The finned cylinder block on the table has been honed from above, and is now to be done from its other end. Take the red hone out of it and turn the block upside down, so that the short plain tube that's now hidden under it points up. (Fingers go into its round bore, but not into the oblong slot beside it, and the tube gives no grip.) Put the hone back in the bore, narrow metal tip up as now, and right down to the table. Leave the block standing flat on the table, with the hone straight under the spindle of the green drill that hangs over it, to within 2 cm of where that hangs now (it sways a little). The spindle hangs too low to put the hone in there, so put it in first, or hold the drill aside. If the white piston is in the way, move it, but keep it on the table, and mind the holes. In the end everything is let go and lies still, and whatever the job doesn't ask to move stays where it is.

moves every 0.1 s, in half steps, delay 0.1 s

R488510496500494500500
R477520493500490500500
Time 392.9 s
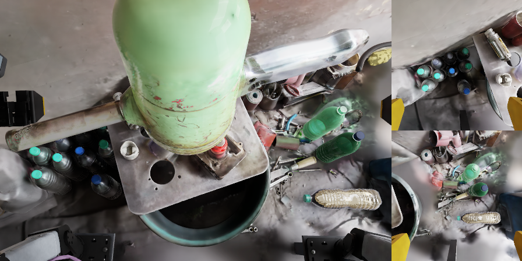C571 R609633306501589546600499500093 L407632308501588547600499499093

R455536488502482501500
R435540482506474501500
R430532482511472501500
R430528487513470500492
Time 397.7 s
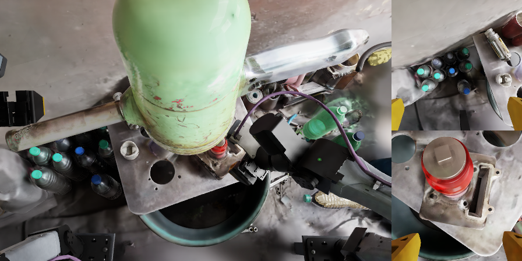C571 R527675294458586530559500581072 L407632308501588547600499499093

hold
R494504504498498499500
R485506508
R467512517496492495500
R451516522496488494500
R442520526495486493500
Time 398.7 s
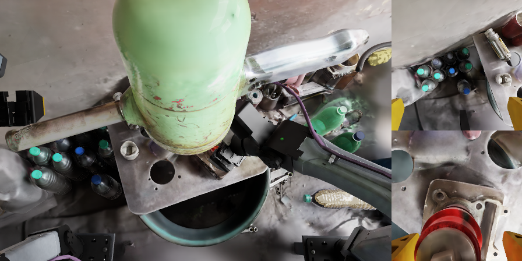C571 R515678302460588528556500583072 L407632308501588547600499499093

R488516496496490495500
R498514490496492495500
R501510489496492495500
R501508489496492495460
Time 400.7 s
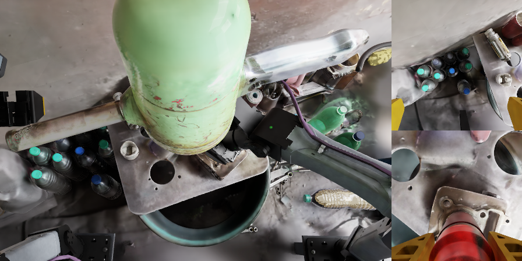C571 R512676302464591522552500586045 L407632308501588547600499499093

R498396504507502513490
R498416504507502513490
R495432504509502514490
R494442504509502514490
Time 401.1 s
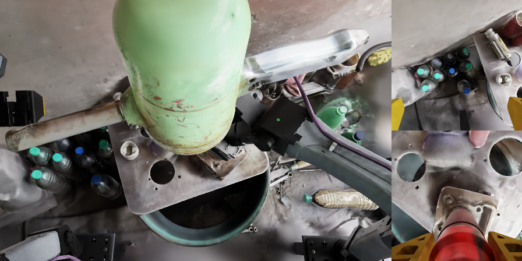C571 R512667302465591521552500586045 L407632308501588547600499499093

R494444504509502514490
R495444504509502514490
R495444506509502514490
R495446504509502514490
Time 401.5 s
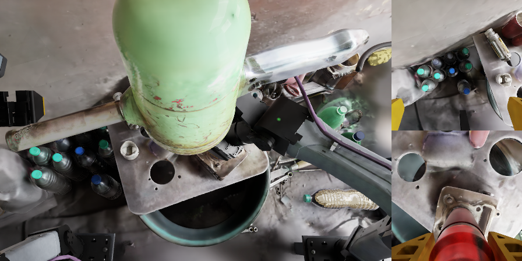C571 R512666302465591521552500586045 L407632308501588547600499499093

R494450504509502514490
R494456504509500514490
R493458505508500511490
R491464504508500511490
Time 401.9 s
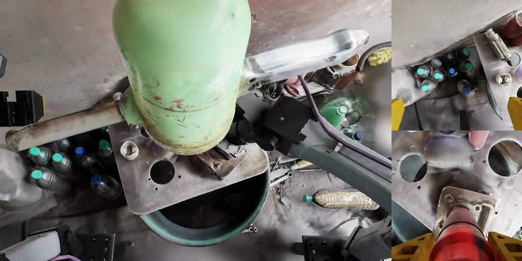C571 R512664302464591522552500586045 L407632308501588547600499499093

R490476506506500510490
R490490506504500506490
R489500508
R487504507
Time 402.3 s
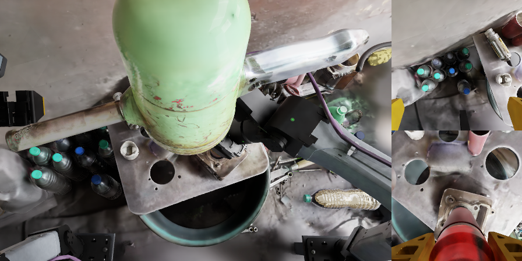C571 R513659301462589524552499586045 L407632308501588547600499499093

R489504508
R489504508
R489504508
R493506505
R495508504
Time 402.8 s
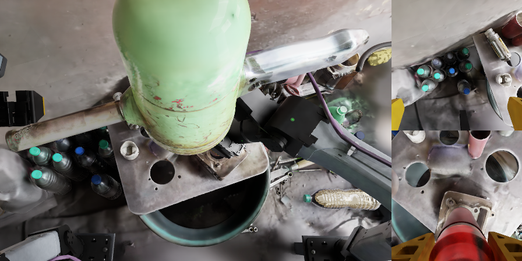C571 R512659302460588524551500586045 L407632308501588547600499499093

R496508503
R499510502
R500510500
R500510500
R500510500
R500510500
R500510500
R500508500
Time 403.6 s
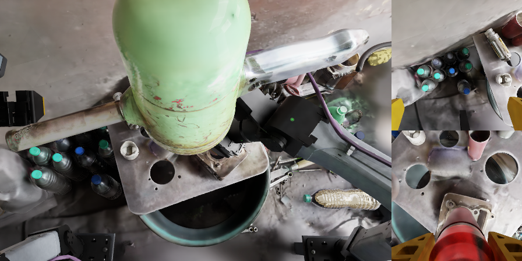C571 R511659302459588525552500586045 L407632308501588547600499499093

R500506500
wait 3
R507502513500506500490
R511502526500512500490
R524502550498522499490
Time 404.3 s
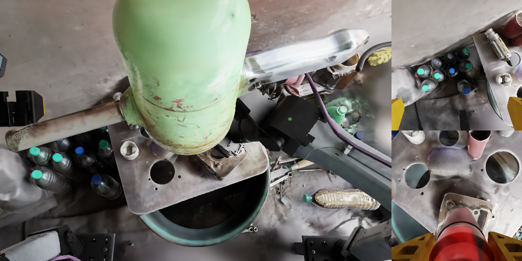C571 R511660303460588524552500585045 L407632308501588547600499499093

R535502576499532497490
R535496576501532498490
R539492578502532496490
R542492576502534496490
